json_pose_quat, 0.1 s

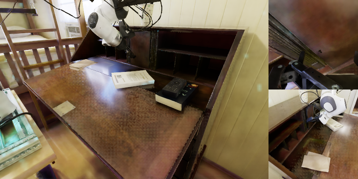R 719 -43 89, 81 6 -58, -25 -86 -44, 84. Camera 71 -657 292, 65 59 -48, 67 -74 -1
{"arm": {"position": [0.719, -0.043, 0.089], "rotation": [0.145, -0.864, 0.216, -0.432], "gripper": 0.084}}

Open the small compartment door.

{"arm": {"position": [0.725, -0.064, 0.089], "rotation": [0.139, -0.863, 0.217, -0.434]}}
